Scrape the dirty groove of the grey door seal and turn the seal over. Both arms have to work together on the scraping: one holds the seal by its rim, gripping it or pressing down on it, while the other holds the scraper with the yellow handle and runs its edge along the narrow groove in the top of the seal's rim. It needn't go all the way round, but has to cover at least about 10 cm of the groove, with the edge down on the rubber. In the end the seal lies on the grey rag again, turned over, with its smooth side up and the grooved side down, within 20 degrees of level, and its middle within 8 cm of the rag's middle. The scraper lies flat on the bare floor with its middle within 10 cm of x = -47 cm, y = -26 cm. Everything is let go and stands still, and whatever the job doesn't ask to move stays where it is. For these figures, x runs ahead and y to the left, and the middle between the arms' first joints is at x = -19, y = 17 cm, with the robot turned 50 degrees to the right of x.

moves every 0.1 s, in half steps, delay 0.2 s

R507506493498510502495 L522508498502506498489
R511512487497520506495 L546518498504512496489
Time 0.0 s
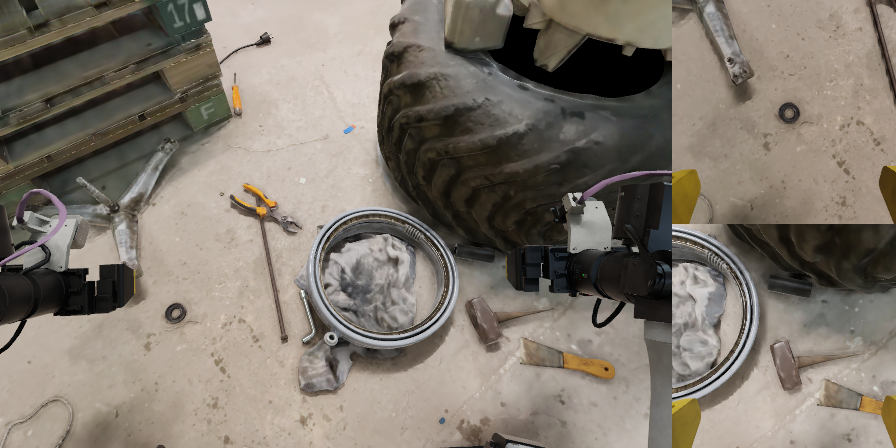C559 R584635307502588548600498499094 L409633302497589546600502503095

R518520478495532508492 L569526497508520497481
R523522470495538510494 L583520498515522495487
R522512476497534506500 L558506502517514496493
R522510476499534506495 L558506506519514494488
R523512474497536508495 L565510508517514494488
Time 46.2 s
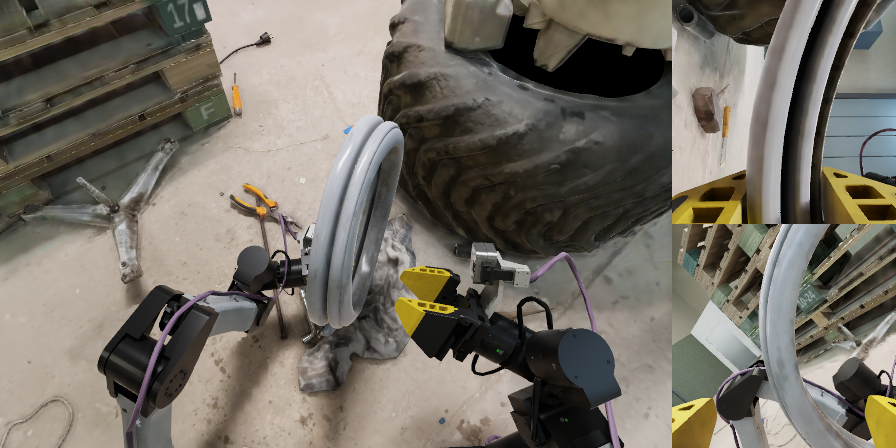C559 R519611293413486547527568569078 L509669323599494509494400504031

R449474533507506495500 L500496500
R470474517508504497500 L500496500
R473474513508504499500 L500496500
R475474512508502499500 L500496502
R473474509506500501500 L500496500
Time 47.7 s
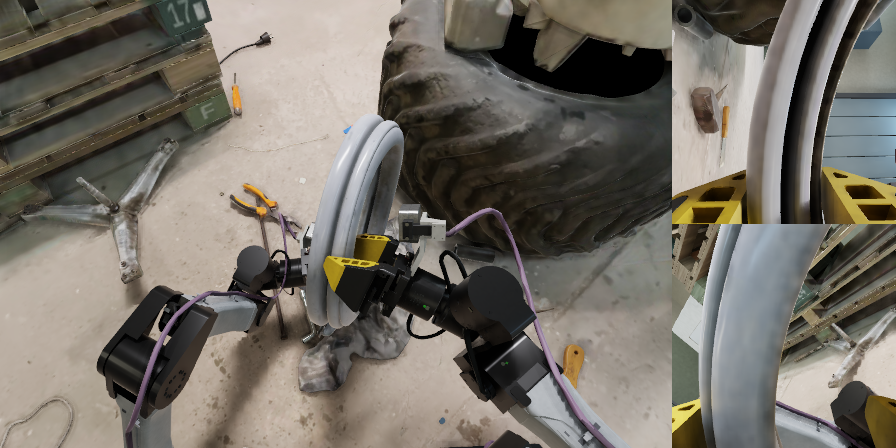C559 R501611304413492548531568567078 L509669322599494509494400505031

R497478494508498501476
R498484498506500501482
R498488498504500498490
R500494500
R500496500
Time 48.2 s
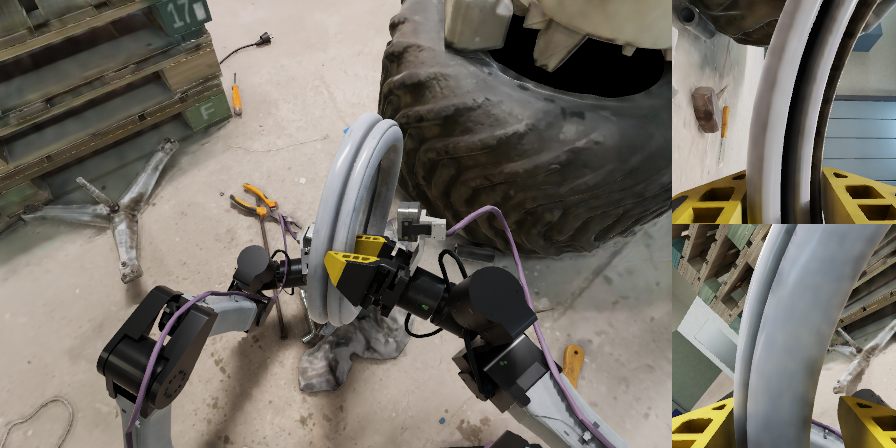C559 R501608303412489547529566569048 L509669323599494509494400506031

R500496500
R498498500500500500488
R498498500500500500488
R500502502500500500493
R502506502
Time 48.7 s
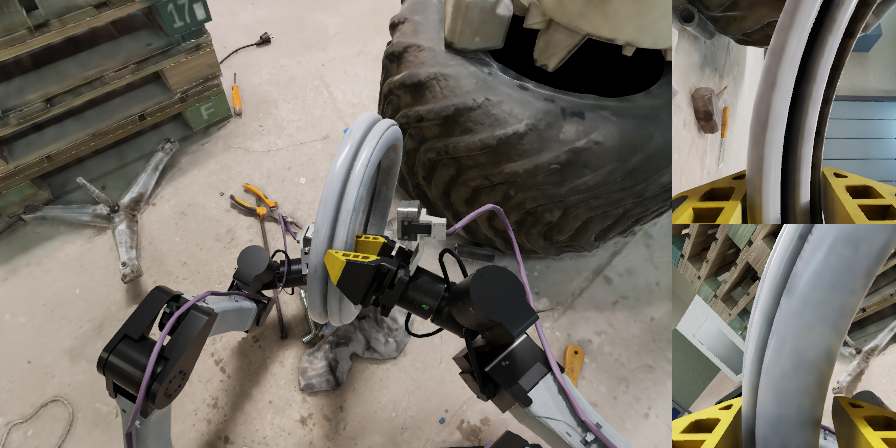C559 R500607303412489546529565570037 L509669323599494510494400506031

R502506502
R500506502
R500506502498500500493
R500506500498500500493
R500506502
R500506502
R500506502
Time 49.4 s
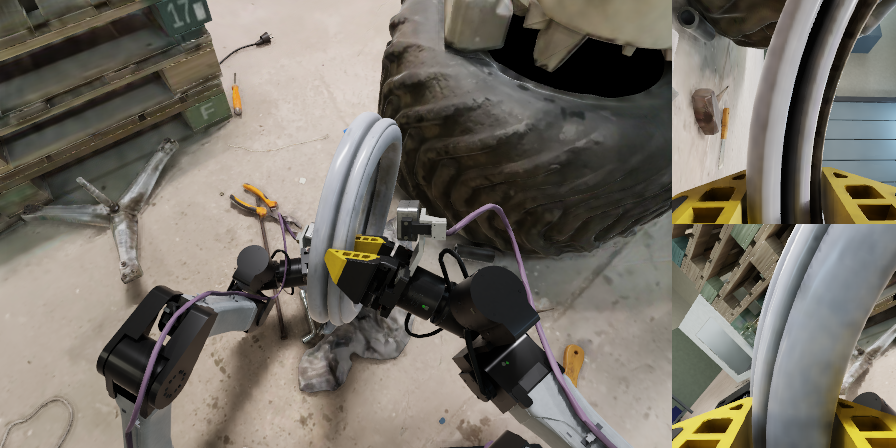C559 R500606303412489546529565571034 L509669323599494510494400506031

R500506502498500500490
R500506502
R500506502
R500508502
R500506502
R500506502
R500506502
R500506504
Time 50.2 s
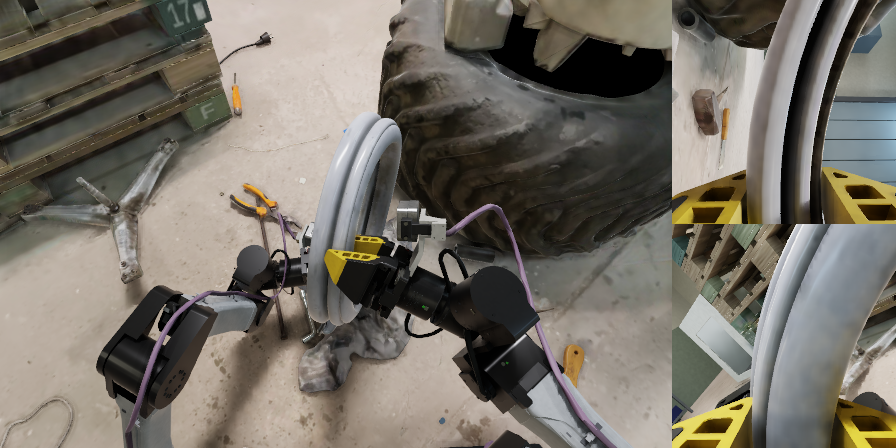C559 R500606303412489546528564571034 L509669323599494510494400506031

R500506504
R500506504
R500506504
R500506502
R500504502
R502504502 L502498498
R500504502 L502498498
R500504502 L502498498
R500504502
R500504502 L502498498
R500504502 L502498498
R500504502
R500504502
R500504502
R500504502
R500504502 L502498498502500498514
R500504502
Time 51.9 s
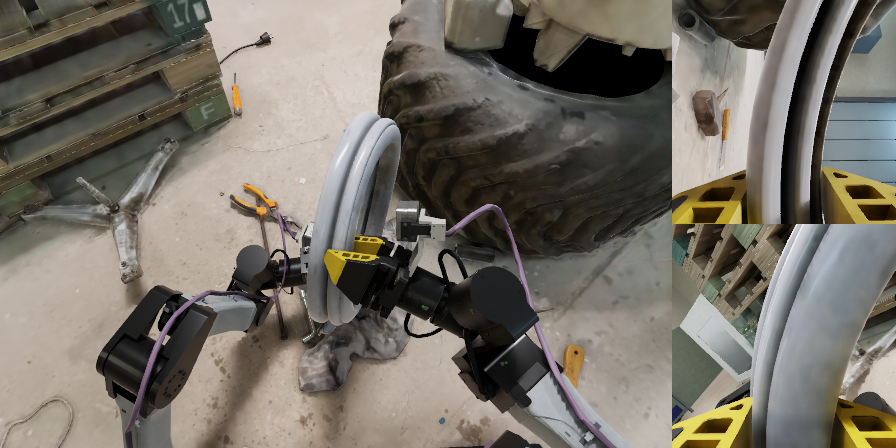C559 R500606303412488545528564571034 L509669323599494510494400505031

R500504502 L500498500500500498518
R499502494 L499502506492498499507
R497502492502496496490 L499504506490496499500
R497500492504496496490 L499506508488496501500
R497500492504496496490 L499506508488496501500
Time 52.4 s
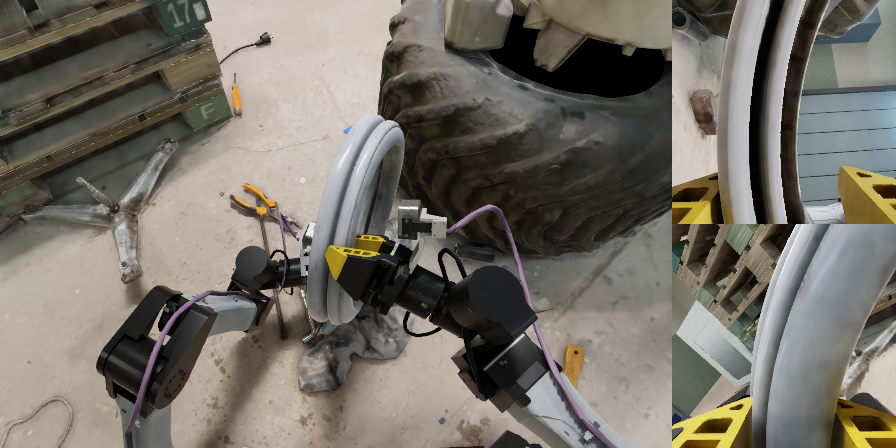C559 R500607304413489548529567568034 L509668322599493508493400499051

R497500492504496496490 L499506508490496501500
R497500494 L499506506492498501514
R498498496 L499506506494498501514
R500494496 L499508506494496501507
R500488496 L495510508496496502500
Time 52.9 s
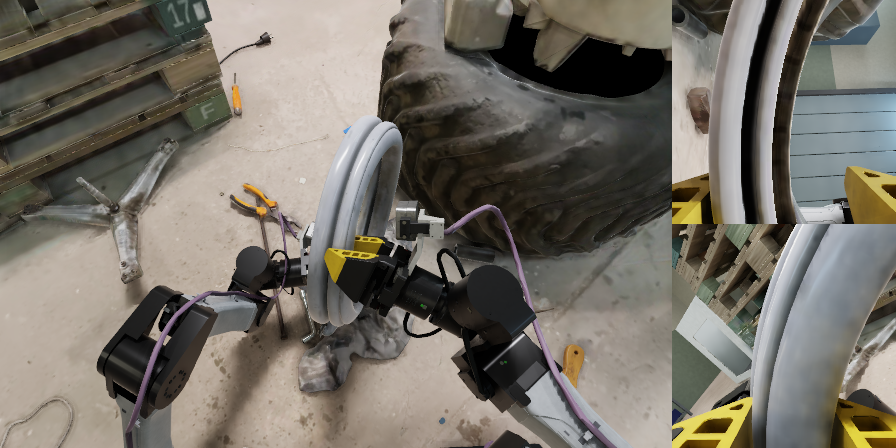C559 R500608303412491547530566569034 L510668322599493507493400502062

R502488498 L495510508496496502500
R502488498 L495508508
R502488498 L469506505
R502488498 L444504501
R502488498 L420500496
R504488500 L398496494496496504500
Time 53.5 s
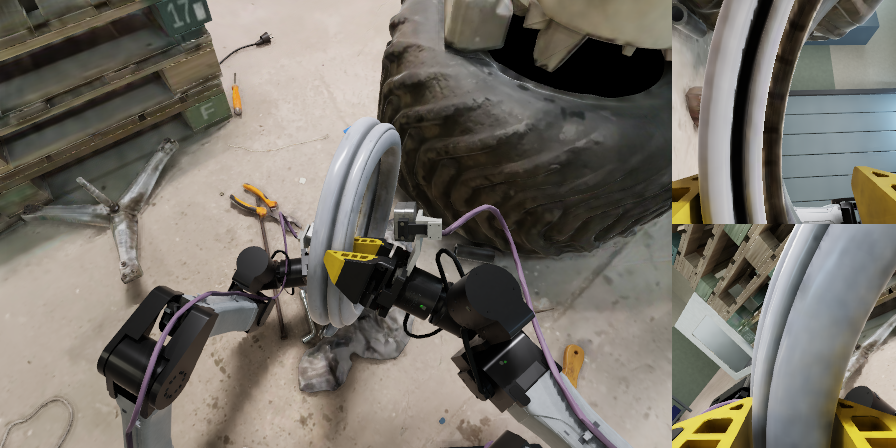C559 R500609303412491546530566569034 L509668322599492508492400502065

R508486505506504503490 L408492493496496504500
R509502509501506494490 L408488499496490504500
R509520509495506485490 L407490501494486503500
R507532509492506479490 L407492501491484505500
R502514498496500482490 L411510501481482508500
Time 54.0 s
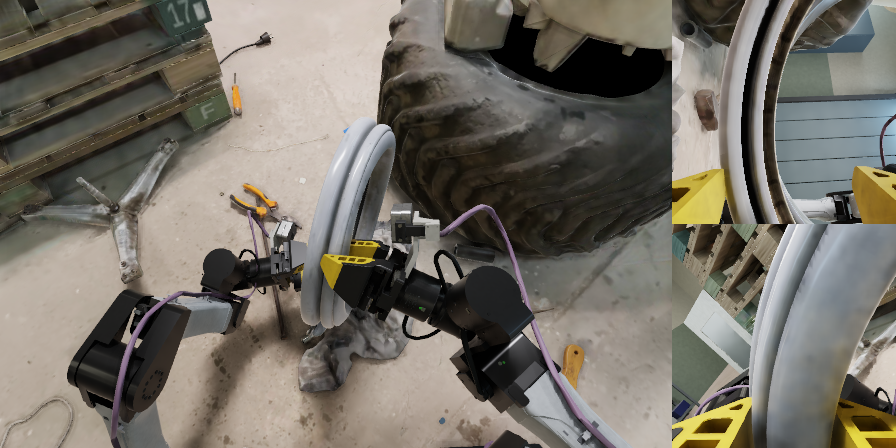C559 R499612303411497545531568566034 L492662324598490515491400497066

R498470484513492491490 L419548502463480510500
R496430482528488499490 L423568507455480512500
R494400483536486503490 L420572512451476511500
R493396487534488501490 L418570518451474509500
R493396489534488505490 L432572516451476507500
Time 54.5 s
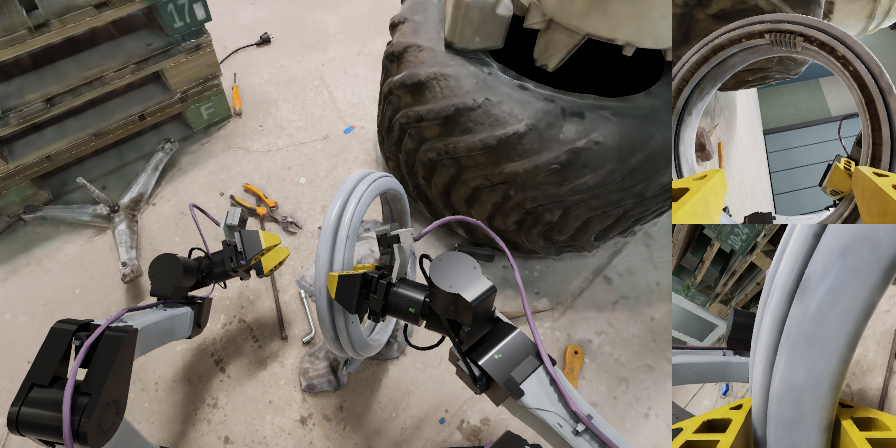C559 R501632303414527544548573549034 L476652326595487528491402485066

R493402489532488503490 L430574517449474507500
R493406491530486501490 L428576519447472505500
R491398493531488507490 L445582513447478505500
R493402493530488503490 L444584515447478503500
R493404493526488499490 L444590515448478501500
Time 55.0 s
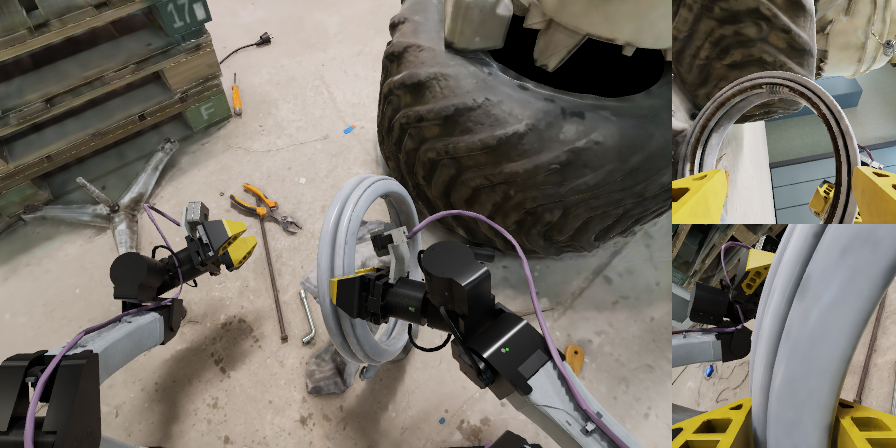C559 R502634301417540539556568548034 L459646331587488548495401485066

R492408495525486494490 L438588514448478501500
R494414495523486492490 L436584514450476499500
R494416497523486492490 L461588506450486499500
R492414499523486490490 L482592500452494497500
R492414501523486490490 L494596497452498497500
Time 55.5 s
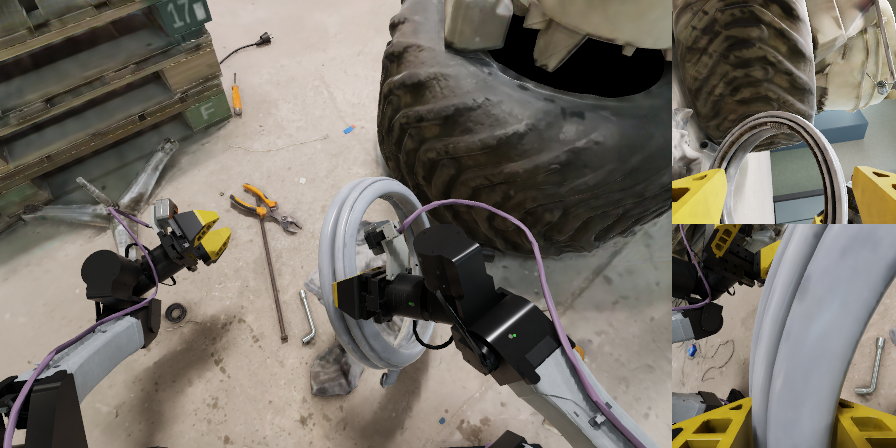C559 R503634300422553533563563547034 L450644334580491560498401488066

R490416501523486490490 L498594496456500496500
R492424501521488490490 L498590496456500496500
R490432501517488488490 L499588494458502496500
R490440501515488485490 L499584494460502496500
R490444501515486485490 L498572496464502497500
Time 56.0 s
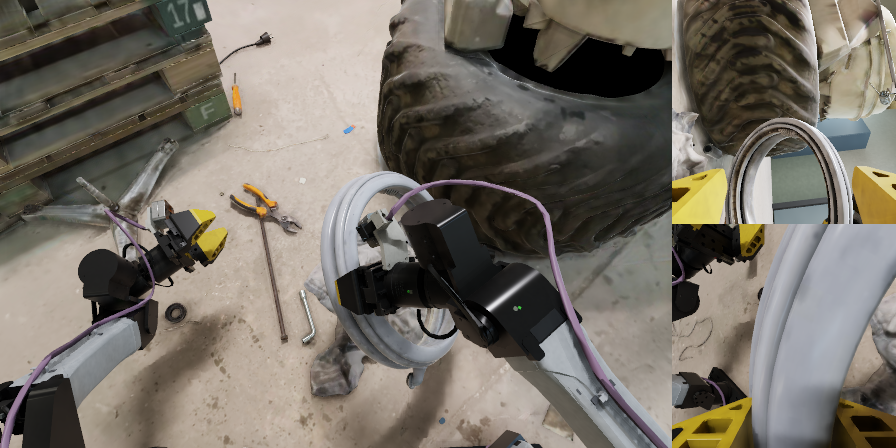C559 R506631299431567527571553547034 L448646334578493562498400492066

R490450503516488483490 L500556500470502497500
R489458505514488481490 L500540500478502498500
R491464507514490481490 L500526498484502498500
R493470507512490479490 L500516498490502499500
R489480513514490479490 L502508498
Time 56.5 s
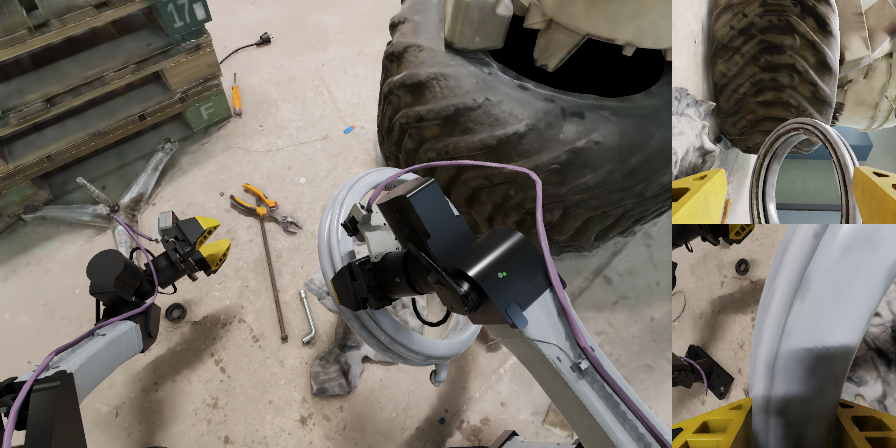C559 R506631299443580519576542549034 L448654334578501563497400505066

R482488520514492479490
R475496526514492479490
R475500528514492479490
R469514533516494483490
R464526537517494486490
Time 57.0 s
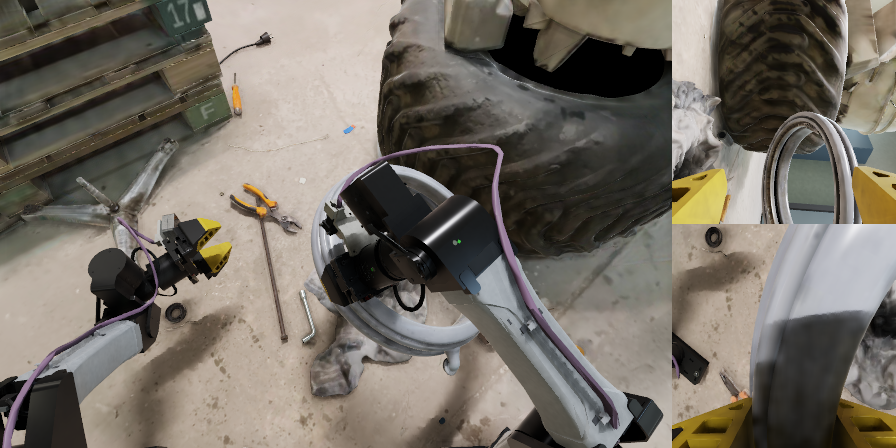C559 R504635302458590513579529553034 L448656334578503562496400509066

R464526535517498490490
R464538535515498487490
R465548533513498487490
R473538530513500489490
R475546528513500489490
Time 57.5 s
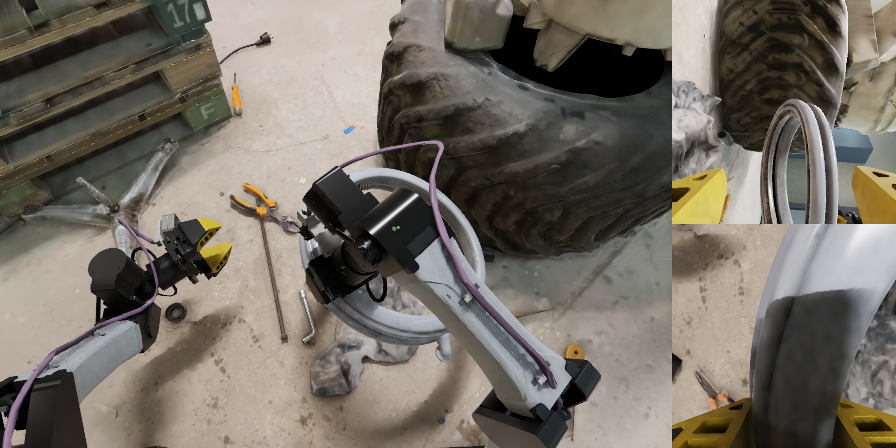C559 R498647305470595509580519557034 L448656334578503562496401509066

R475550528513500487490
R479536526515502489490
R473542528515502493490
R473544528515502495490
R478528524516502498490
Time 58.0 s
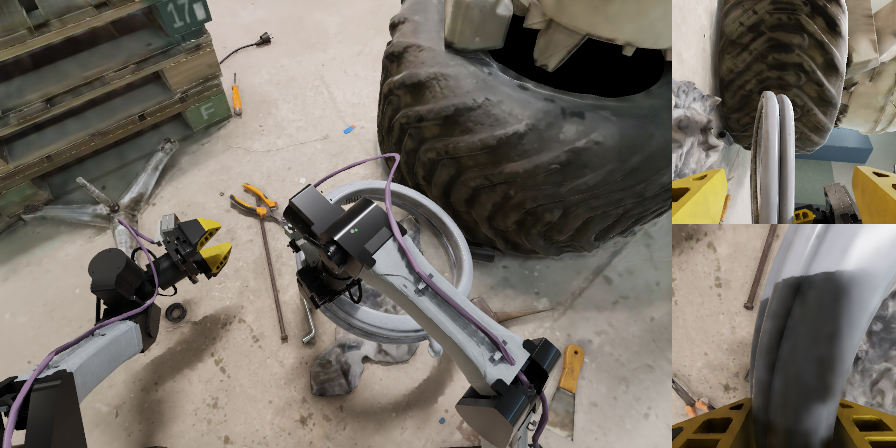C559 R496660307479598505580514559034 L448656334578503562496401509066

R480526524516502500490
R482522520518502502490
R484518521518504504490
R491508513516504502490
R493492509516504502490
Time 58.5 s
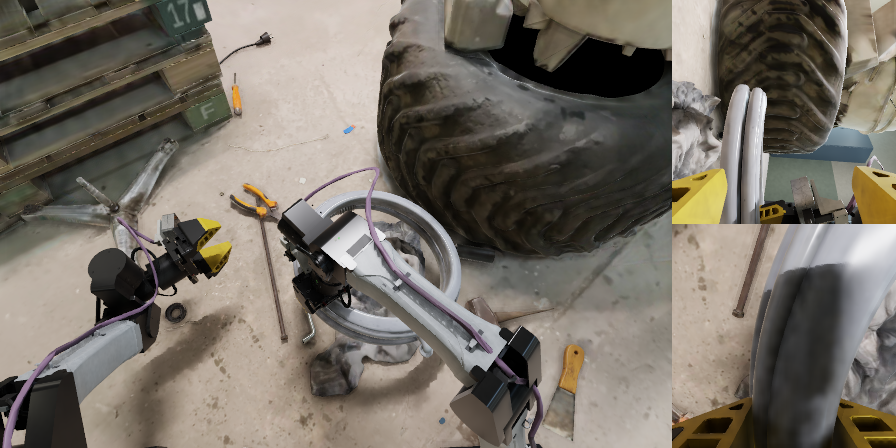C559 R494671307481598504579513560034 L448656334578502562496400509066

R497484508514504501490
R500482504514504499490
R502480502512504499490
R504480502512504499490
R504478502512504499490
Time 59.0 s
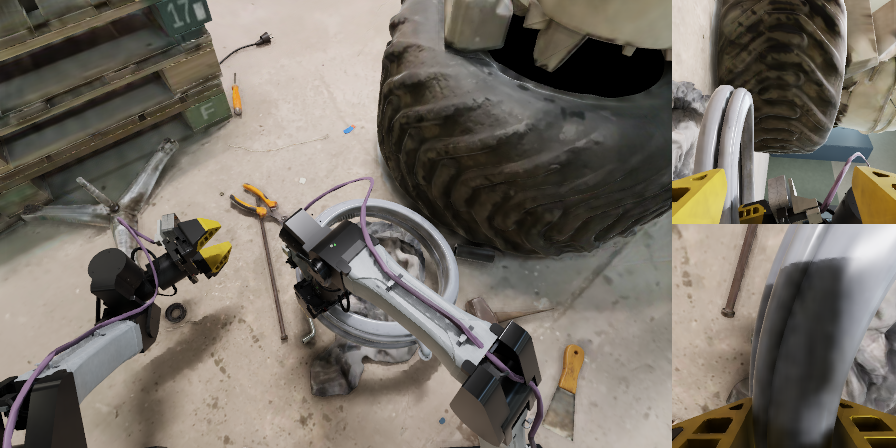C559 R495677307483599502579513560034 L448656334578502562496400509066

R502476502514504499490
R500470504514504499490
R499466506516504502490
R497464508516504502490
R497464508516504502490
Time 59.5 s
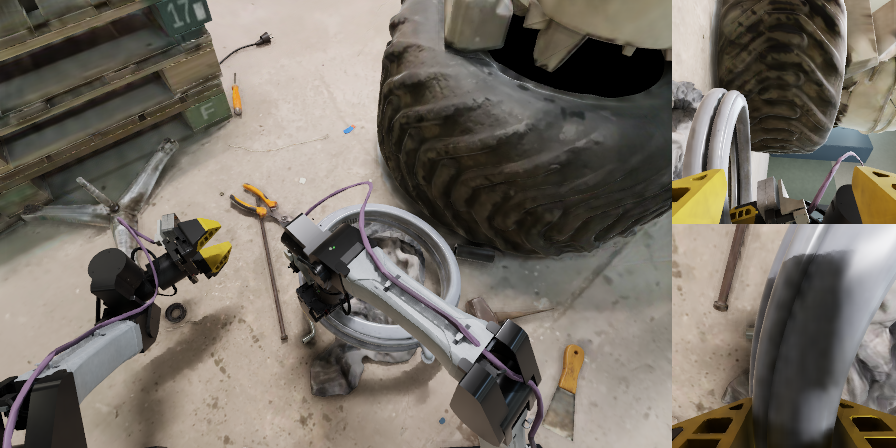C559 R496679306484599500579512560034 L448656334578502562496400509066

R497462508516506502490
R497462508516506502490
R499462508514506501490
R499464508512506503490
R501472508510504503490
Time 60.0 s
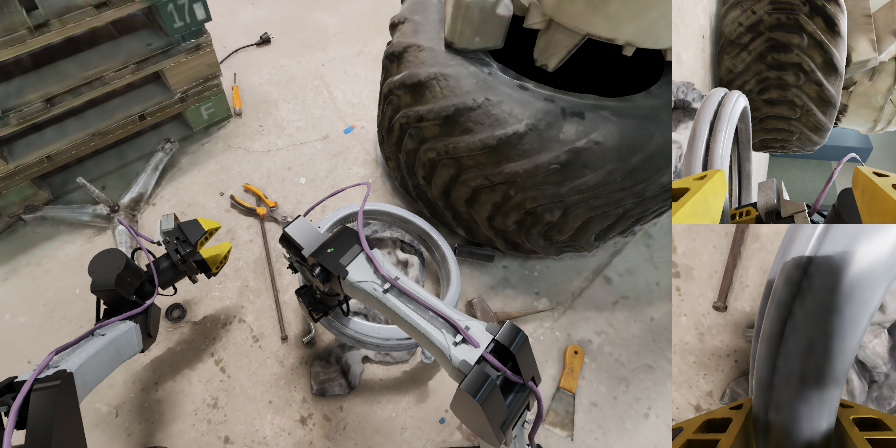C559 R495678306485599503579510560034 L448656334578502562496400509066

R499484508506504503490
R497494506
R496500504
R496502502
hold
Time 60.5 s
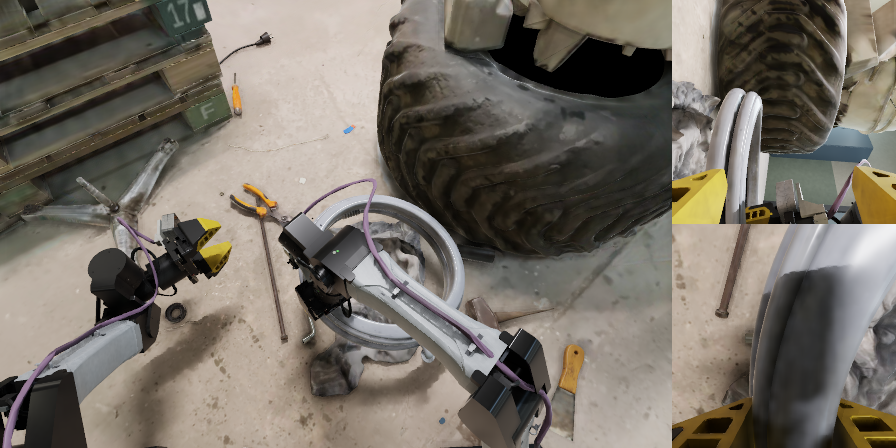C559 R496674307484598508581508558034 L448656334578502562496400509066

R498504500
R498504500
R498504500
R498504500
R498504500
R498504500
R498504500
R504506504504496504490
R507506509507494509490
R513518507507496509490
R520524504507498509490
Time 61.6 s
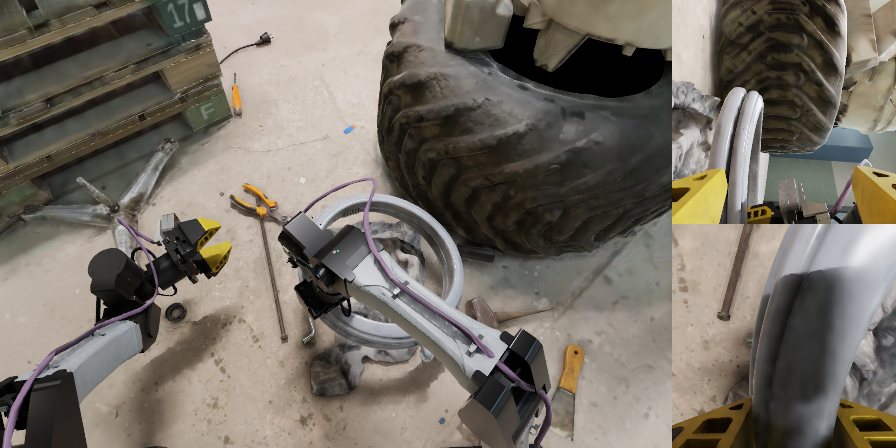C559 R495674307483598509581509559034 L448656334578502562496400509066

R516528504505502507490
R510532505505502507490
R502536504503500506490
R502538504503500506490
R504536502
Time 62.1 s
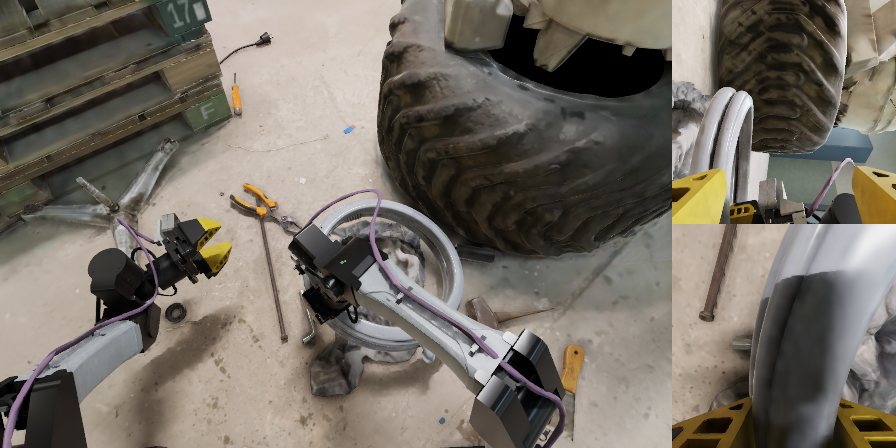C559 R498683307482598510580508559034 L448656334578502562496400509066

R504538500
R506538501502500504490
R506536501
R506534501500500502490
R506536499
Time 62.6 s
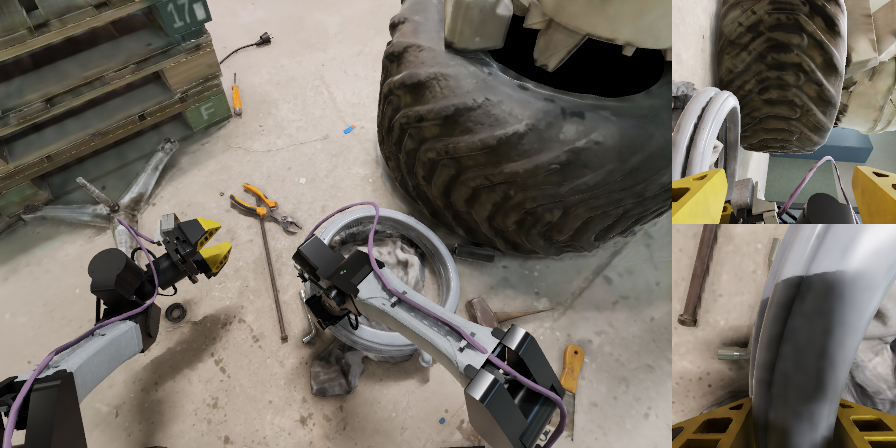C559 R498690306482598510580509559034 L448656334578502562496400509066

R506528499
R508532497
R508532497
R510534497496500500490
R513536491494500497490
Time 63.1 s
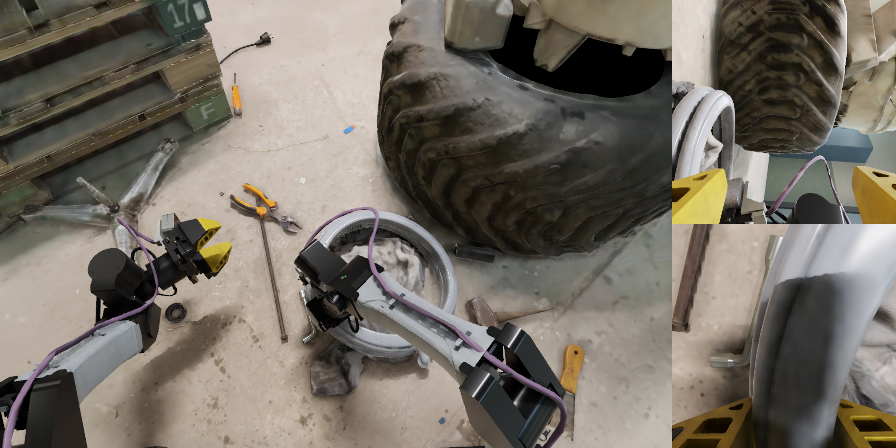C559 R498693307481598511580508560034 L448656334578502562496400509066

R515538487490500497490
R518540484488500495490
R520544480488500495490
R520542480488500495490
R520540482488500495490
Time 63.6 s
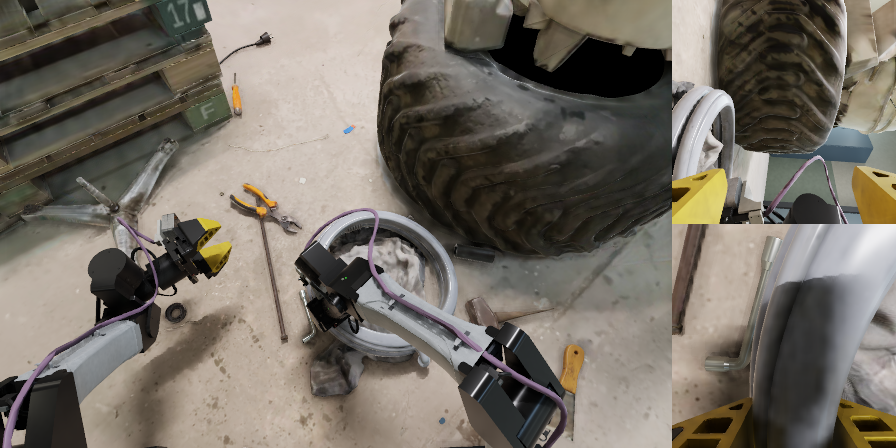C559 R498694307481597513580508560034 L448656334578502562496400509066

R516536481488502495490
R516534483488502497490
R516534483488502497490
R516534483488502497490
R514530483488502497490
R511524487488504497490
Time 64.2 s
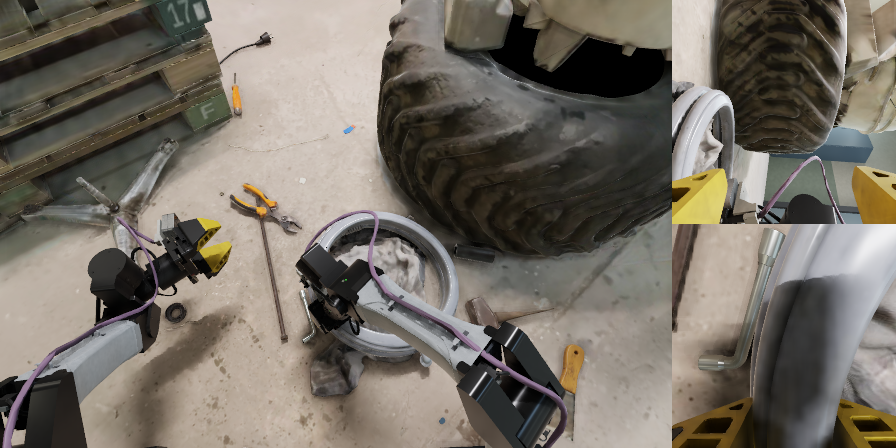C559 R499696306482598512579507561034 L448656334578502562496400509066

R507518489490504499490
R507516491490506499490
R507514491490506499490
R505508492492506499490
R505504494494504501490
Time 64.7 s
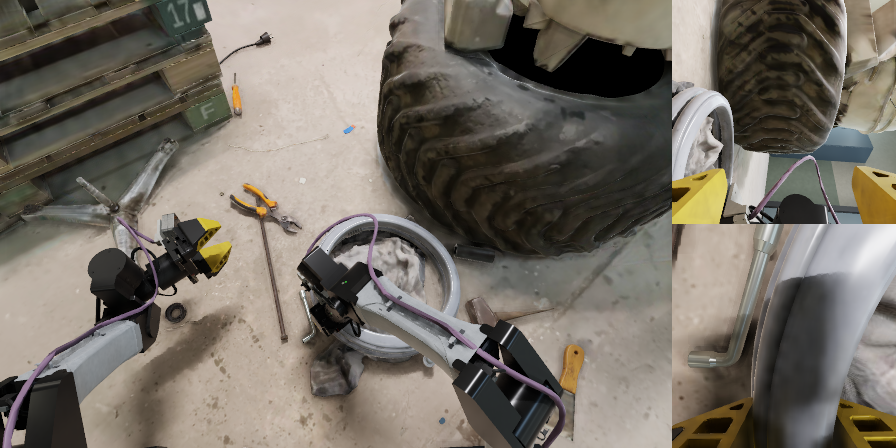C559 R500698306483598511579506562033 L448656334578502562496400509066

R503502494494504501490
R503500492496504500490
R501500492
R501500492
R501500492
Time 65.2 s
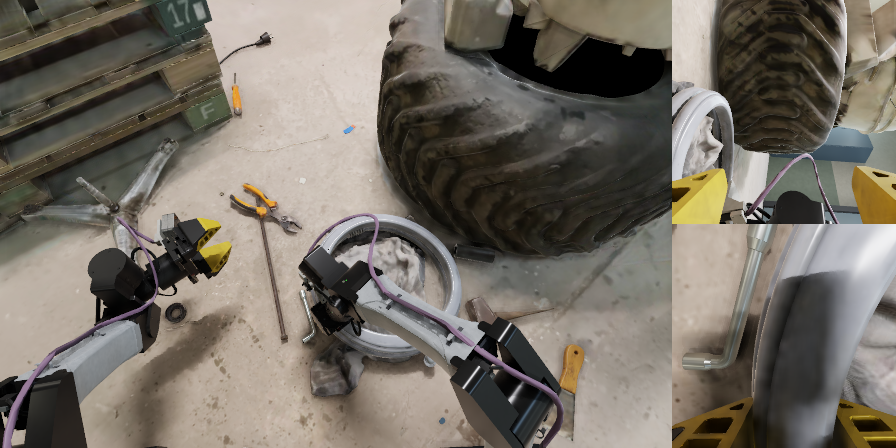C559 R500699306483598510579507561033 L448656334578502562496400509066

R503500492
R501500494
R501500494
R503500494
R501500494
R500500496
R500500496
R500500496
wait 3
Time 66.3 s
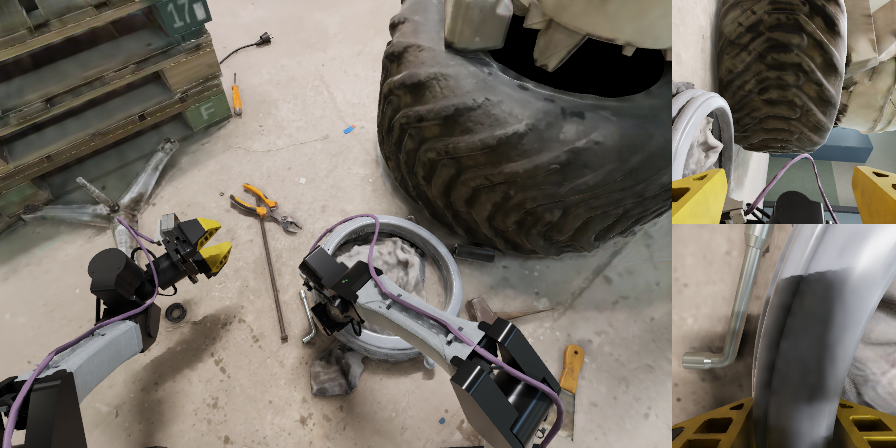C559 R500699306484598509580508560033 L448656334578502562496400509066

hold
hold
hold
hold
R494502501
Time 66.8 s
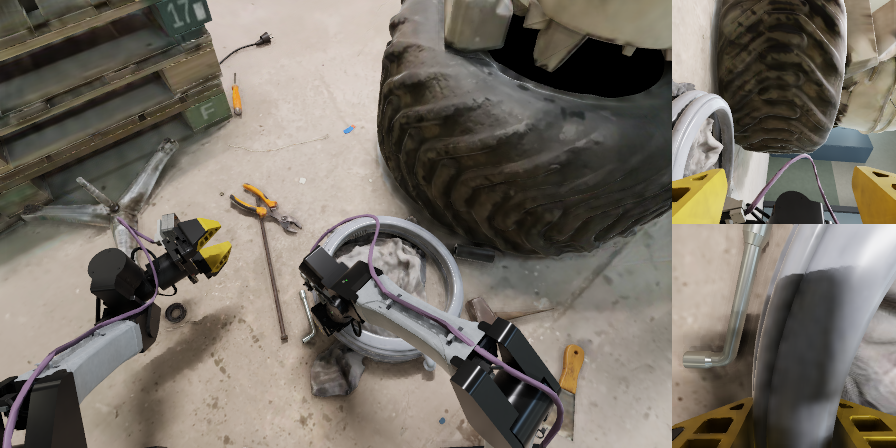C559 R501699305484598509581508558033 L448656334578502562496400509066

R488506503
R482506504
R475506508
R479506510
R475506510
R473506509504494502490
R471504509504494502490
R469504511504492502490
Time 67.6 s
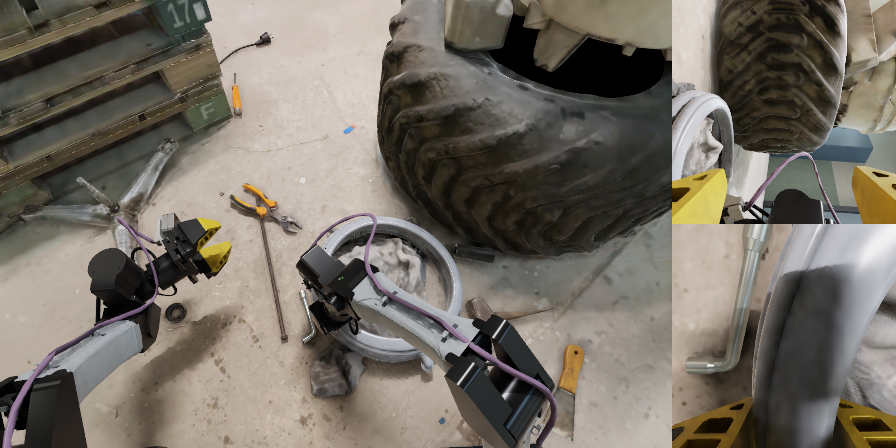C559 R499699306485599508582508556033 L448656334578502562496400509066

R465504513504492502490
R467504511506490503490
R471504511508488503490
R473504509508486505490
R473504509508486505490
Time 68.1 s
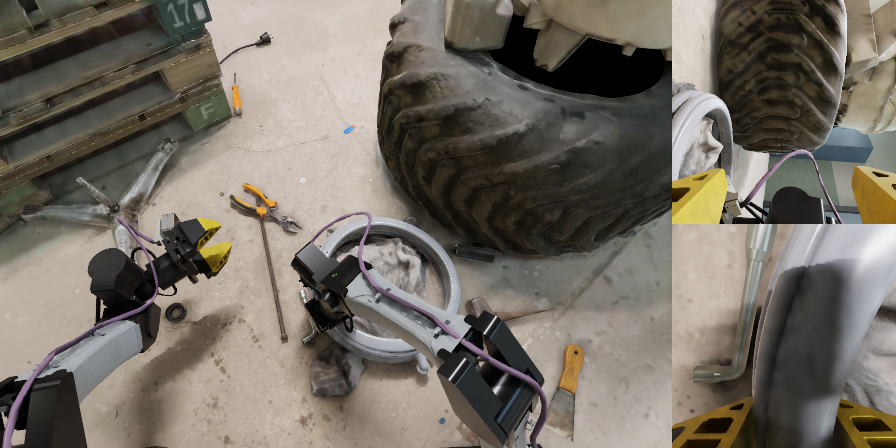C559 R498700306486599506584508554033 L448656334578502562496400509066

R473502509508488505490
R473502509508486505490
R473502509508488505490
R477502508508488505490
R479502506508488505490
R481502506508488505490
R481502506506488505490
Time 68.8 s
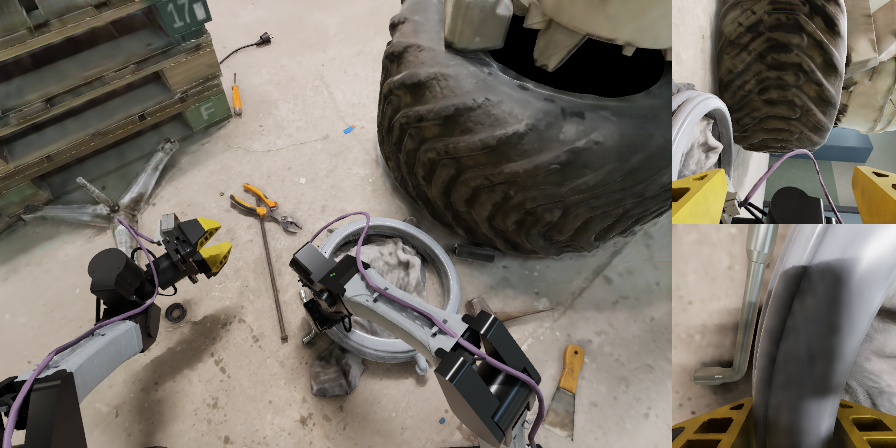C559 R497700306487599506584508554033 L448656334578502562496400509066

R481502506506490505490
R483500508506492505490
R485498509505494507490
R485496509505496507490
R487496509505498507490
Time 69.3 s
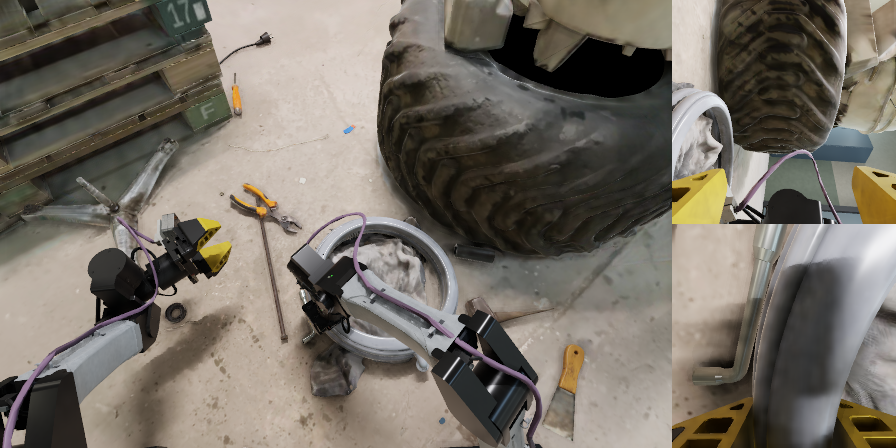C559 R497701306488599506582507557033 L448656334578502562496400509066

R487496509503498506490
R487496509503498506490
R487496509503498506490
R487496509503500506490
R487496509503500506490
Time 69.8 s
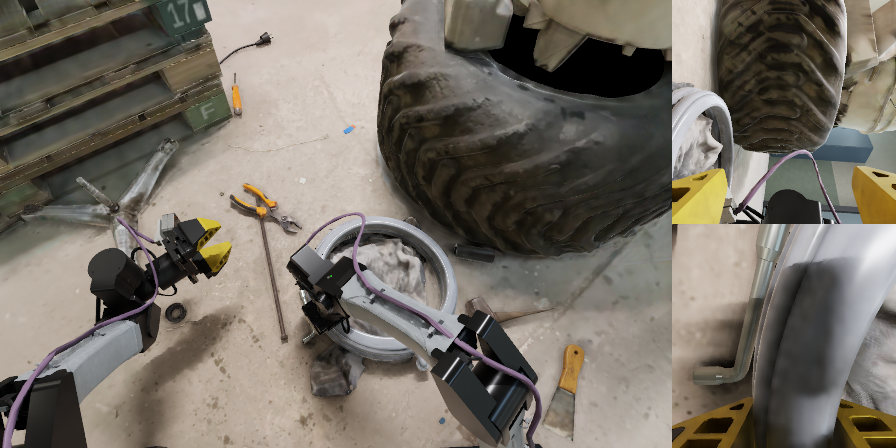C559 R497701306487599506581507558033 L448656334578502562496400509066

R487496509503500506490
R489496509503500506490
R489496509503500506490
R489496509503500506490 L492518497499496514500
R489496509503500506490 L486536495497492530500
R489496509503500506490 L488532483498490542500
R489496509503500506490 L489518473503492549500
R489496509503500506490 L500508458509498553500
R489496509503502506490 L509512449509502555500
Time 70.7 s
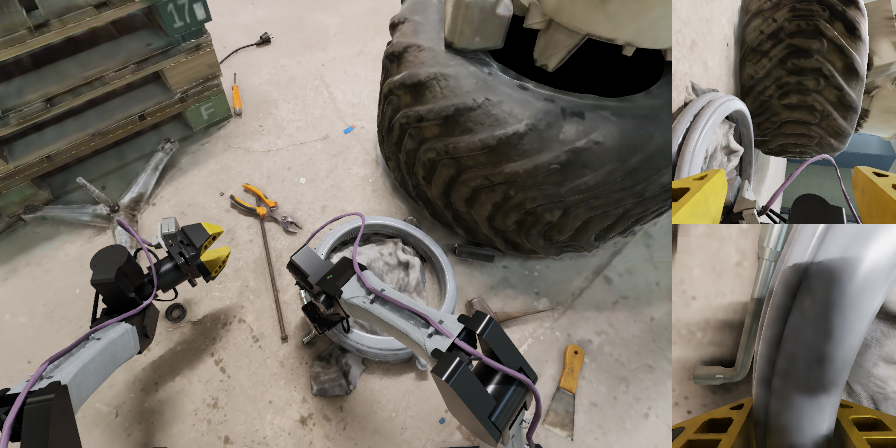C559 R497701306487599506581507559033 L447659333576513564508401510066

R489496509503502506490 L522518438507508557500
R489496509503502506490 L535518431507514557500
R489496509503502506490 L541516426507520555500
R489496509503502506490 L542518422507522553500
R491496509503502506490 L544522418507524551500
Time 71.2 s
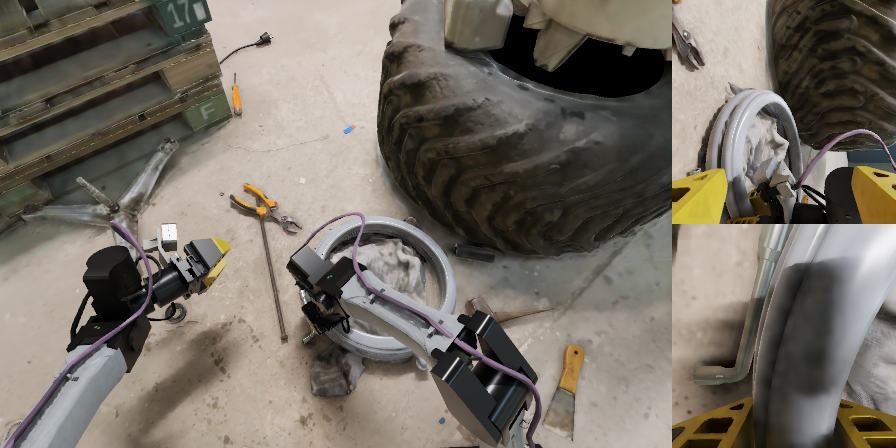C559 R497701306487599506581507559033 L450658323570531564539408501066

R493496507 L544522416505526549500
R497498506 L542522418507528549500
R502498502 L540522419507530547500
R506496501 L538522417508532545500
R506496499 L536524417508532543500
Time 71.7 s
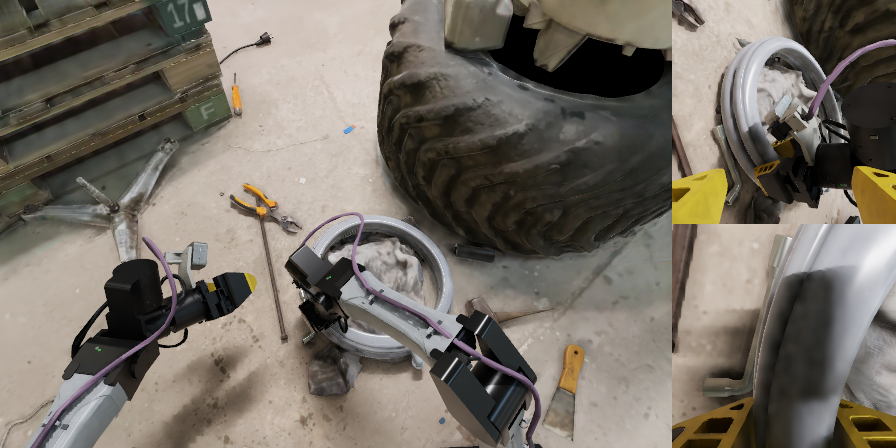C559 R494701307484598509581508559033 L462659307569550552565425484066

R506496499 L532522419510532543500
R508498499 L530520423510532541500
R506498499 L525520426512532539500
R506498499 L525518428512532539500
R506498499 L525518430514532538500
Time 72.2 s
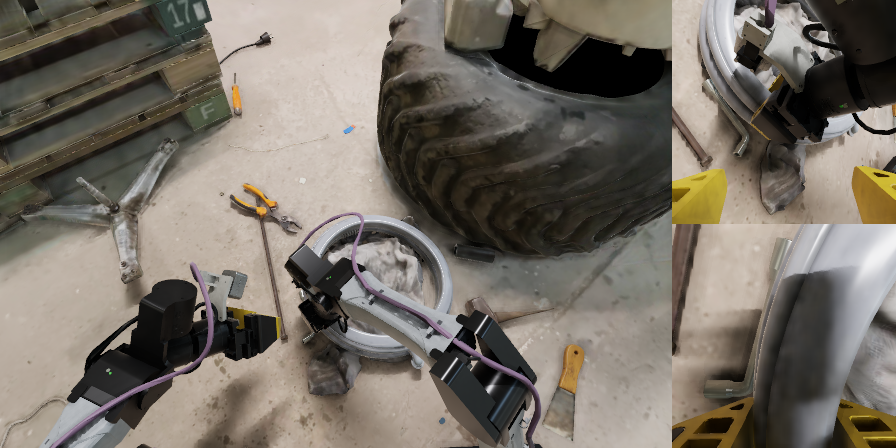C559 R494701307484598509581508559033 L471662293567562540574442466066

R506498499 L525516434514532538500
R506498499 L524516440517530536500
R506498499 L526514442517530534500
R506498499 L531516447519528534500
R506498499 L537518449521528532500
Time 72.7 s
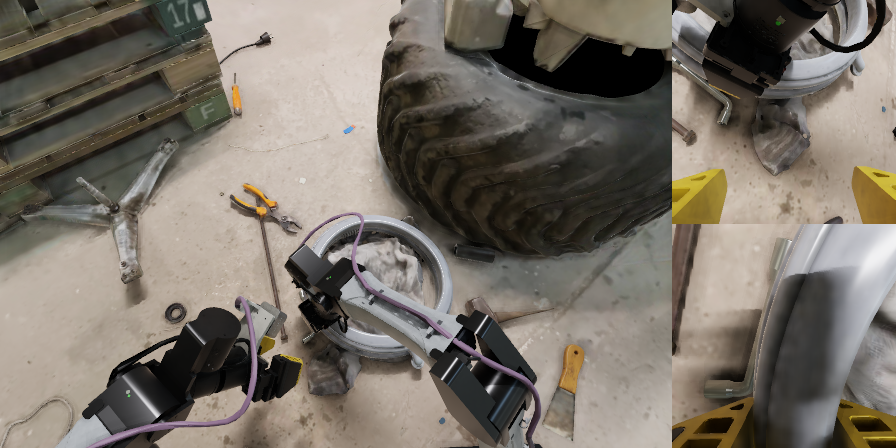C559 R494701307484598509581508559033 L480665279561573530573462443066

R506498499 L547518454521524528500
R506498499 L552516459522520524500
R504498496 L547512472520514520500
R504496496 L550510477517508514500
R507494495 L558510480515506508500
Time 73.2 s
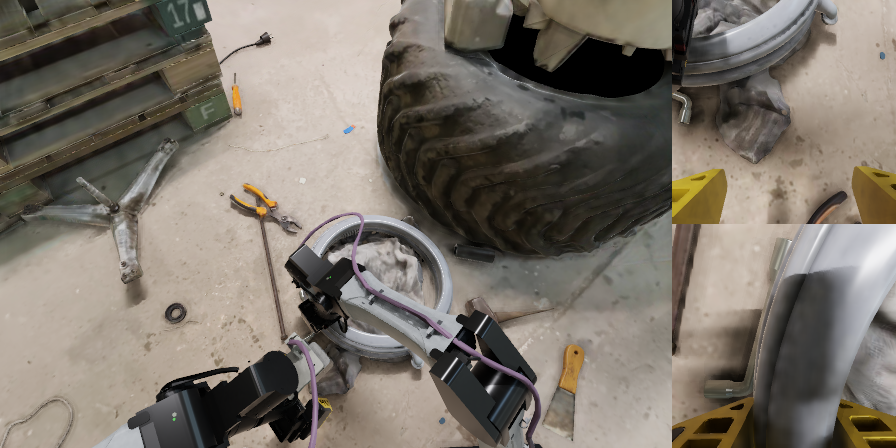C559 R494701307484598509581508559033 L491669267553581524562482424066

R507492495 L569514473514506505500
R507492495 L554508481512502501500
R507490495 L556512485510500499500
R509486493 L560518486508500497500
R509484493 L568524481506500499500
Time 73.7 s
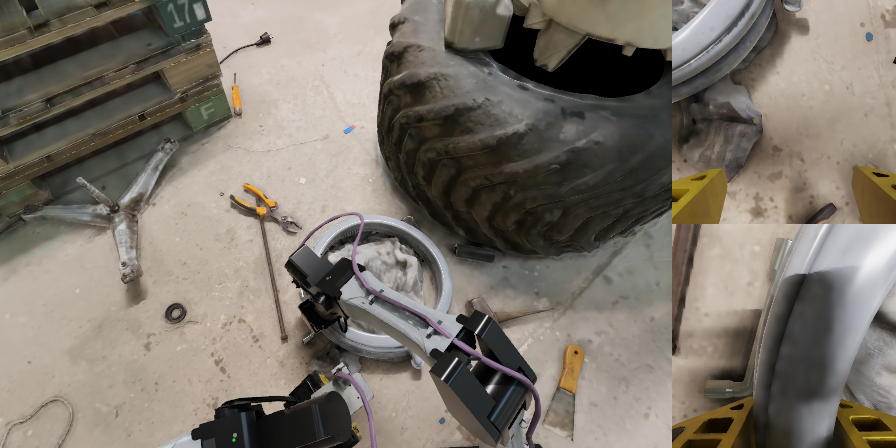C559 R494701307484598509581508559033 L503674260549584525556493417066

R509482491 L568536483506500499500
R511480491 L567540488504498498500
R511480491 L557532497504498496500
R513476491 L554540505
R513474489 L551546511504498496500
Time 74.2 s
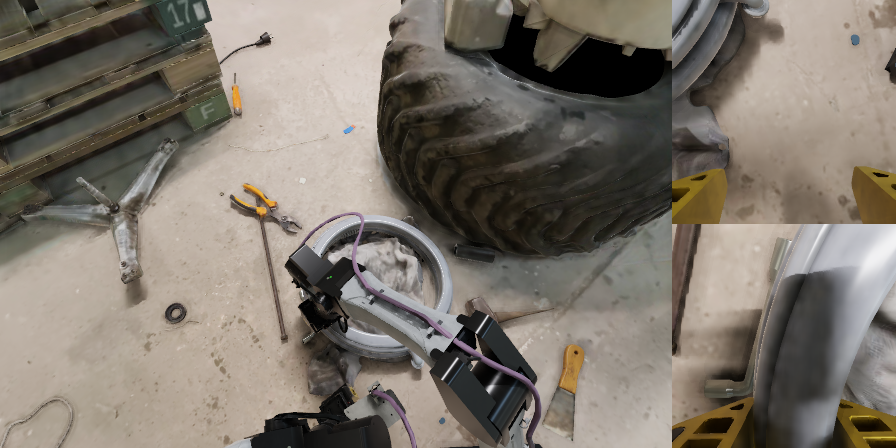C559 R494700307483598509581509559033 L516684256546585526553497415066

R515470489 L546552521
R515468487 L539554530
R515468489 L523550528502496496500
R515470489 L514552523502496496500
R515472491 L501554514
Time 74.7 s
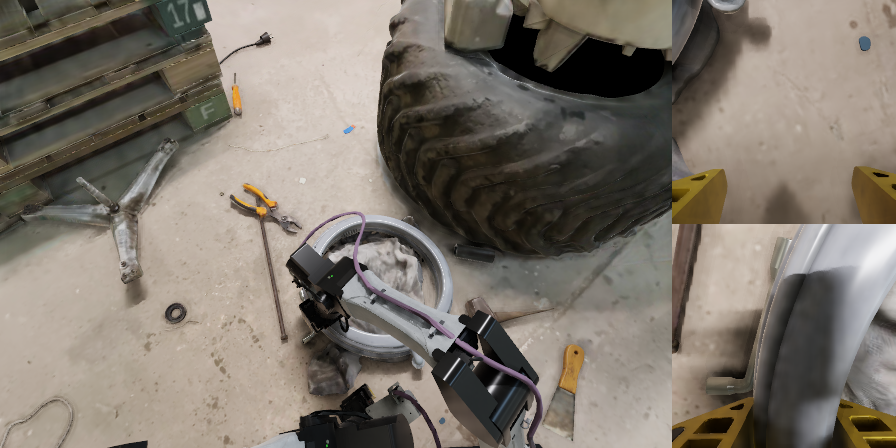C559 R495700307483598508580509559033 L523694258545585526553498415066

R515474491 L489562509500500502500
R515474491 L479556510499500506500
R515472493 L477548512499502506500
R513476495 L471532513499502506500
R510482501 L467524511499502506500
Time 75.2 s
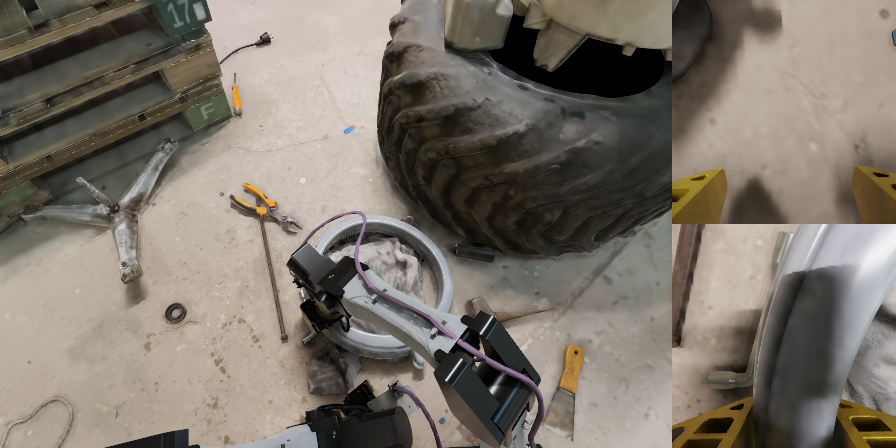C559 R495699306482598506580511559033 L524704261545585527554498416066

R509490507505504494490 L465518513499502506500
R509494511507504493490 L465512513
R509496513507504495490 L467506513
R507494515509504495490 L469500513
R505494515509502495490 L471494511
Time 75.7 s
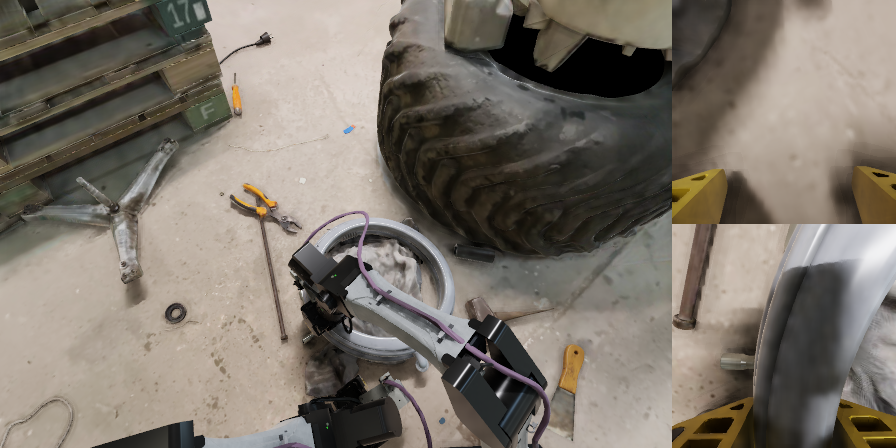C559 R495697304482598504580513559033 L519708264542586527554500416066

R505494515508502497490 L471492513
R501494512506500499490 L469496513
R499494508 L469498513
R497496508 L471500509
R498496504 L469502507
